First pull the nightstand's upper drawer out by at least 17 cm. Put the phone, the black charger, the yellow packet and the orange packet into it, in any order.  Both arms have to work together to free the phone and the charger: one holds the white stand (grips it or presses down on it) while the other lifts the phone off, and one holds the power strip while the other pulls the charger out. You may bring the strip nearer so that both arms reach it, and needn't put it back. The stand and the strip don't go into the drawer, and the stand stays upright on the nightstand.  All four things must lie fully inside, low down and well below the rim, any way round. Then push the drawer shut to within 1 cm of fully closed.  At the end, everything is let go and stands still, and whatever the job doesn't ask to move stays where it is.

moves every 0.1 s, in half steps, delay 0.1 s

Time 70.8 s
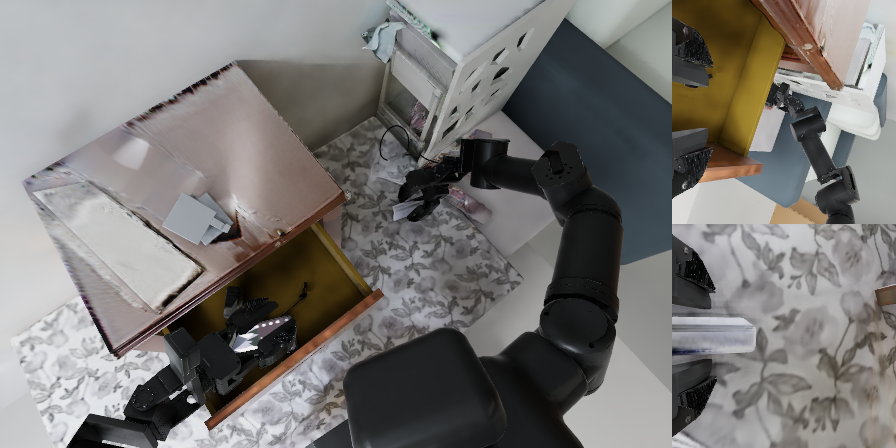C571 R551784361456588483464500593047e608666321 L475682271568540561573474436040e427659150

L504496498501500498500e504508498
L518486493507504491500e515526491
L532468485518508483500e530548480
L535454474524508478500e553566468
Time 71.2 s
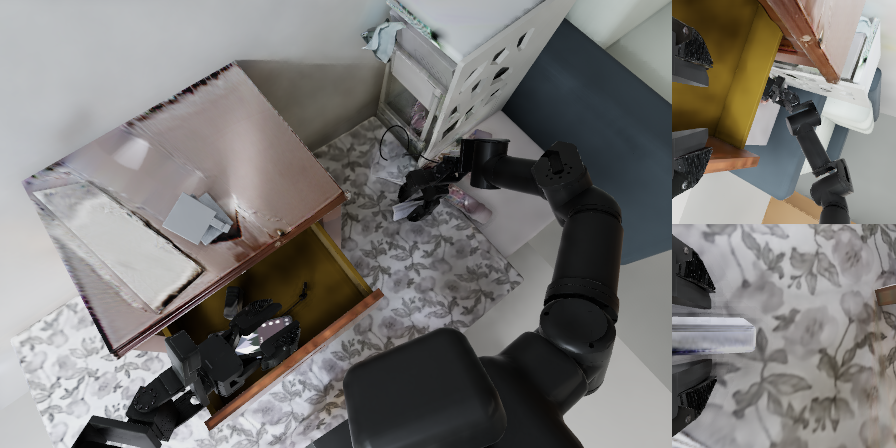C571 R551784361456588483464500593047e608666321 L478680270571534561570473434040e430663148

L528450461530506475500e576576455
L515452448533502477500e601574442
L501464433529496482500e625560430
L491480420524490488500e643536423
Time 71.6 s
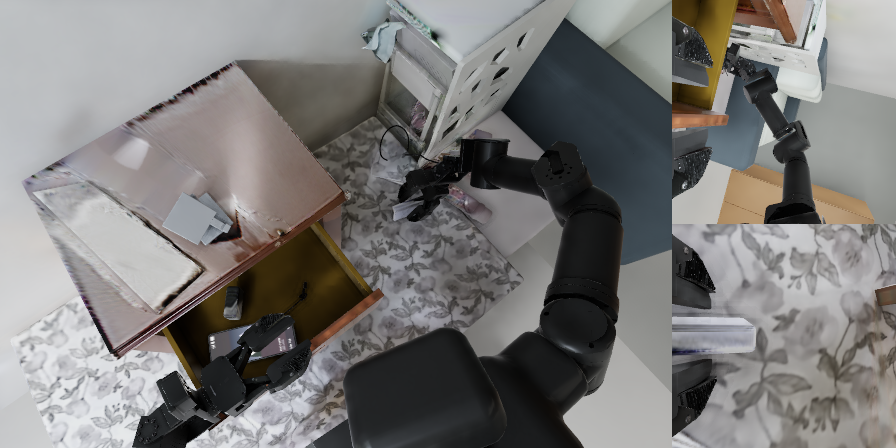C571 R551784361456588483464500593047e608666321 L484670260578509562562477425040e446676139

L485500412517484498500e657510422
L488516407506482505500e662484428
L494528407497484510500e653460439
L499534413489486511500e637444454
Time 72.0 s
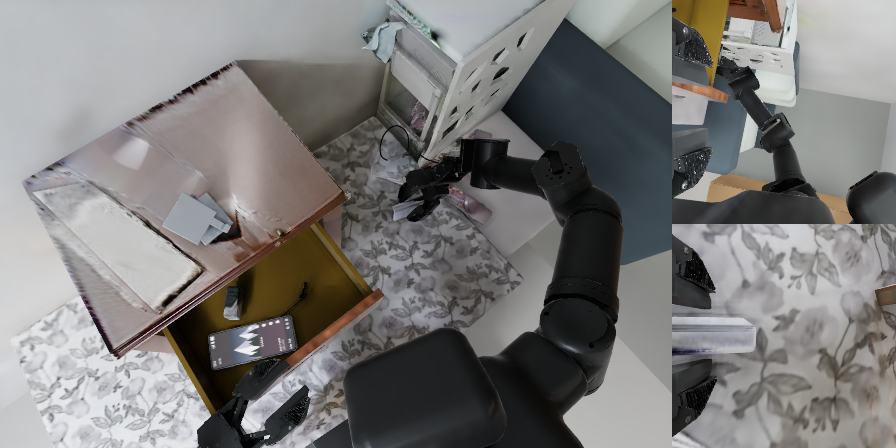C571 R551784361456588483464500593047e608666321 L483670242573501568567484428040e476678125

L503534424483488512500e616440468
L507528439484492511500e588448482
L504518462488496509500e553464490
L499508484494498505500e521484496
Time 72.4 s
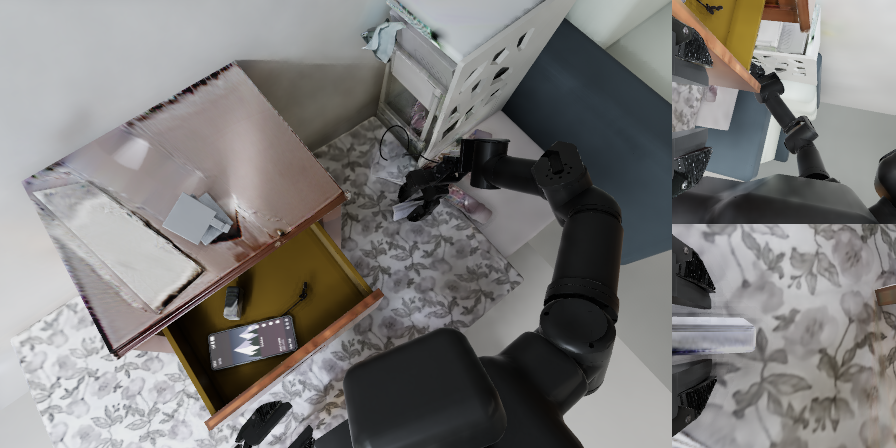C571 R551784361456588483464500593047e608666321 L484676228569512572572482433040e497669119

L498502496
hold
hold
hold
hold
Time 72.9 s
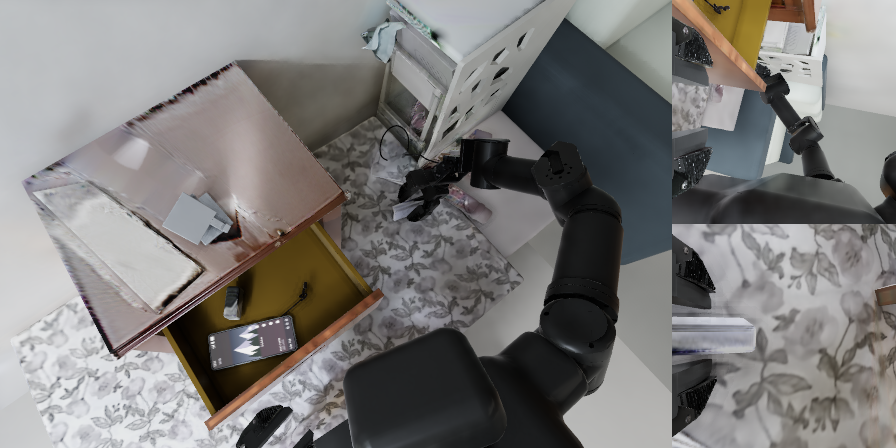C571 R551784361456588483464500593047e608666321 L484676227568513572573482434040e499668119

hold
hold
hold
R509478507498510503500e518482499
R532428515490534510500e560442491
